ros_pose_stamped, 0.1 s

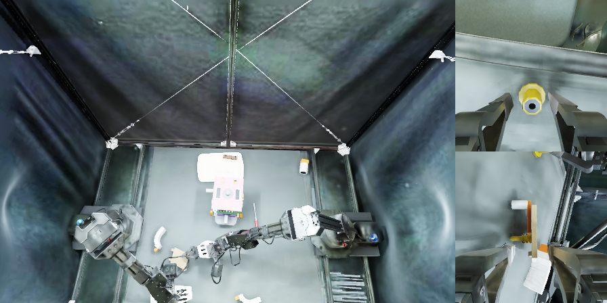R -106 161 46, -26 84 -48, -22 43 88, 39. L -264 195 21, 0 0 -100, -16 99 0, 41. Camera -212 12 1254, 44 -1 -90, 2 -100 2
right_pose: {position: {x: -0.1063, y: 0.1611, z: 0.0462}, orientation: {x: 0.164, y: -0.844, z: -0.508, w: 0.056}}
right_gripper: {position: 0.0393}
left_pose: {position: {x: -0.2645, y: 0.1950, z: 0.0211}, orientation: {x: 0.079, y: -0.997, z: 0.001, w: 0.003}}
left_gripper: {position: 0.0411}

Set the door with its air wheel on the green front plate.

right_pose: {position: {x: -0.1065, y: 0.1611, z: 0.0465}, orientation: {x: 0.163, y: -0.843, z: -0.509, w: 0.056}}
right_gripper: {position: 0.0000}
left_pose: {position: {x: -0.2642, y: 0.1952, z: 0.0210}, orientation: {x: 0.079, y: -0.997, z: 0.001, w: 0.002}}
left_gripper: {position: 0.0000}
